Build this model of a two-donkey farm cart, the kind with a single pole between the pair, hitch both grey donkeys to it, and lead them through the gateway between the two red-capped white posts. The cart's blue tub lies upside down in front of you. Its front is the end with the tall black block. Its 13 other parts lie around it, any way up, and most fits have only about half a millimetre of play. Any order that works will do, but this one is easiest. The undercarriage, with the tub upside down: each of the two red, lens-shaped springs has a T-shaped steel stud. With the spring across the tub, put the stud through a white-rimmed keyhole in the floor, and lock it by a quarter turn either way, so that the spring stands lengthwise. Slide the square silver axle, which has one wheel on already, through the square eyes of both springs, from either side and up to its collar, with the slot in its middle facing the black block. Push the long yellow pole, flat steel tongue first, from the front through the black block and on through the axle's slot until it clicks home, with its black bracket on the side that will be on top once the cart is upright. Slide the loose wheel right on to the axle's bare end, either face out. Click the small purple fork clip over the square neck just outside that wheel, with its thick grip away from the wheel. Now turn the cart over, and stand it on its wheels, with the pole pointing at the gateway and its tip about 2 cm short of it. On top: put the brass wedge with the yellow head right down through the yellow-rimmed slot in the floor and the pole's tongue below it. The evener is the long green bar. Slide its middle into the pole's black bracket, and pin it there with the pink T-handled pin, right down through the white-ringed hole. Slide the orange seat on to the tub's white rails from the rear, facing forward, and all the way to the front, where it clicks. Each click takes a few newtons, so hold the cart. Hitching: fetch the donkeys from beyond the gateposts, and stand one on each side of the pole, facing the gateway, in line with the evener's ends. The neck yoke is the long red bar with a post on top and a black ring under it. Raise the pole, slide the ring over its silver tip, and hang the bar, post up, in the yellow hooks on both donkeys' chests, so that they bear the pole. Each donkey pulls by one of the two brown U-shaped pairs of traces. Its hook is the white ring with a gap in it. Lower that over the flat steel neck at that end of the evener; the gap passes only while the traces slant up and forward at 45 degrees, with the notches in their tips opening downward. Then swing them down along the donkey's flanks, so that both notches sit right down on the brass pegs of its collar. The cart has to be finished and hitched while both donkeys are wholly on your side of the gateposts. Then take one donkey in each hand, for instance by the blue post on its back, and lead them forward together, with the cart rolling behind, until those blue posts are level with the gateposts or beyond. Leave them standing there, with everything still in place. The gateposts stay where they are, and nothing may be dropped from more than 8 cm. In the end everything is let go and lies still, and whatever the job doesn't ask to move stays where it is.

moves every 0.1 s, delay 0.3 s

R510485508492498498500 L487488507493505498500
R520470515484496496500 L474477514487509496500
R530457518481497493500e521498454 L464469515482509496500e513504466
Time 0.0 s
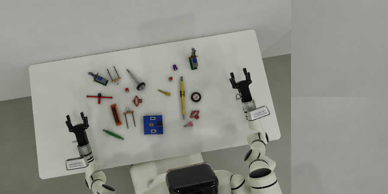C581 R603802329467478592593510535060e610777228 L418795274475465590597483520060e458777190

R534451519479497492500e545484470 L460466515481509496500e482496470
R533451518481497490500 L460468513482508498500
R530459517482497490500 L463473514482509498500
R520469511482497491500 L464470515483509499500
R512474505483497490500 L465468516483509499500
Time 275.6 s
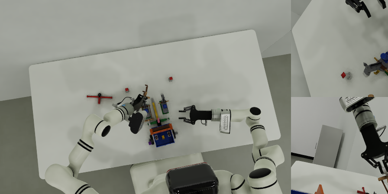C581 R536813278401511501498474597026e616773233 L498805294552574543471563428008e427741215

L524484483487499484493
L524483483487500485493
L523483483486500485493
L523484483486500485493
L524485483486501486493
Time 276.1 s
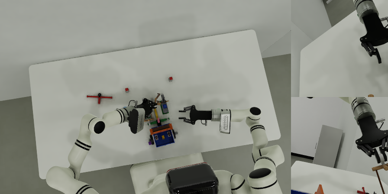C581 R536813278401511501498474597026e616773233 L508798287570564532490553416008e428744214

L522500484486501487493
L521514486488501489493
L514513490492501493493
L507513495497501497493
L502516499
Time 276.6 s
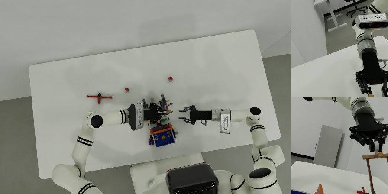C581 R536813278401511501498474597026e616773233 L519793278585550517501530405008e432749215

L502518498
L502515498
L502512498
L502510498
L502508498
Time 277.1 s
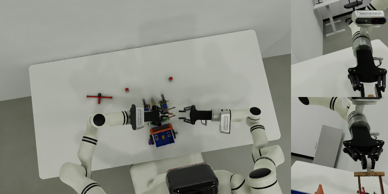C581 R536813278401511501498474597026e616773233 L521801277587547515502526403008e436754215

L502508498
L502508498
L502508498
L502506499
L501503498
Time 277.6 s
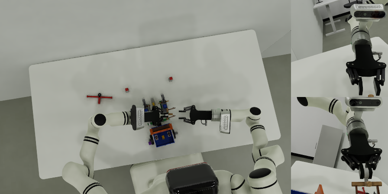C581 R536813278401511501498474597026e616773233 L521805277587547515502526403008e438756215

L501500498
L502500498
hold
hold
hold
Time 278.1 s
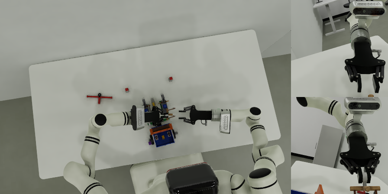C581 R536813278401511501498474597026e616774233 L522807277587547514502526403008e439757215

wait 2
R490492498500499501500
R480484497
R481488497
R488497498
R492500499
R492499500
R494499500
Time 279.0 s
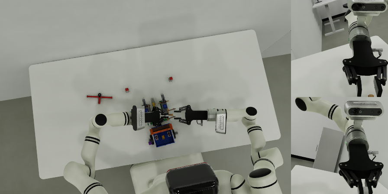C581 R530809277401510500498474596026e615775231 L522807276587547514502526403008e439757215

R494500499
R493500500
R495501500
R497500500500500500474
R499500500500500500474
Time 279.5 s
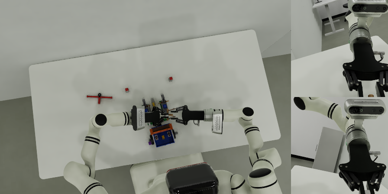C581 R526809277401510501498474596026e614775230 L522807276587547514502526403008e439757215

R500499500500500500485
R500499500500500500492
R500499500500500500492
R500499500500500500492
hold
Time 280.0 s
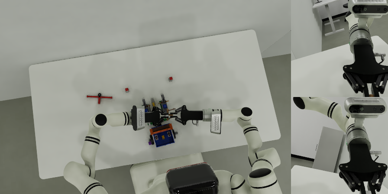C581 R525809277401511501498474597008e613776230 L522807276587547514502526403008e439757215

hold
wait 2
L500500500500500500515
L500500500500500500515
L500500500500500500513
hold
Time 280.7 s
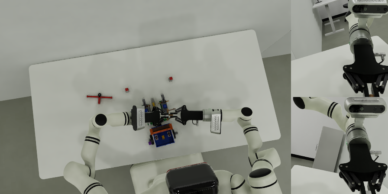C581 R525809277401511501498474597008e613776230 L522807276587547514502526403009e439757215

hold
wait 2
L491495499
L481490497
L477488498
L479489498
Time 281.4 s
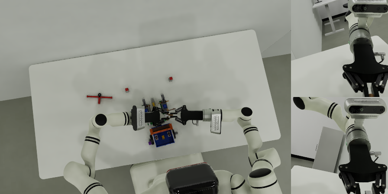C581 R525809277401510501498474596008e613776230 L522807276587547514501526403022e439757215

R503499504507500495492 L479503499500501508500
R506497508513501490492 L477517500500502516500
R507496511516501488492 L477522500501504519500
R507497510516501488492 L477521501501504519500
R507497510516500488492 L477520501501503519500
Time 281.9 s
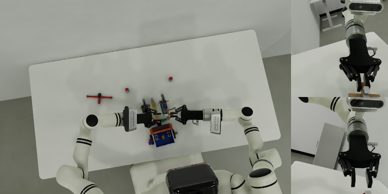C581 R525808278401515501496468595008e615775229 L512805274584553512499525403022e434752214

R507497509516499487492 L478520501501504519500
R507496510516498487492 L477521501500504519500
R507496510515498487492 L478520501500504519500
R507496510515497487492 L478519501500505518500
R506495510515496487492 L479519501500505518500
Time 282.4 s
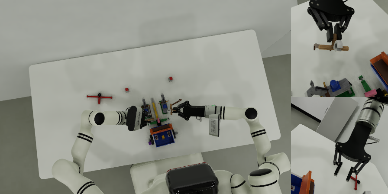C581 R529807283407535508487445582009e622772226 L500817273562578507485520403022e432744219

R506495510515496486492e515486514 L479520501499505519500
R505495510515495486492e514485516 L480519500499506518500
R506495510514494486492 L489510502500504510500
R506495511514494486492 L498502502500501503500
R504496508514493486492
